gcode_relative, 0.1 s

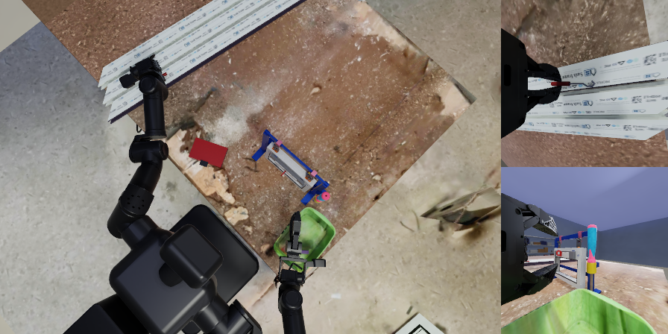R 426 -140 191, 76 64 -1, 0 -1 -100, 72. L 439 731 59, 24 24 -94, 28 91 30, 12. Camera 247 -63 1492, 13 13 -98, 72 -69 0

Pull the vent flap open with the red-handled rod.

T2 G91 G1 X0.2 Y0.1 Z11.2 A0.0 B0.0 C0.0 S0.0
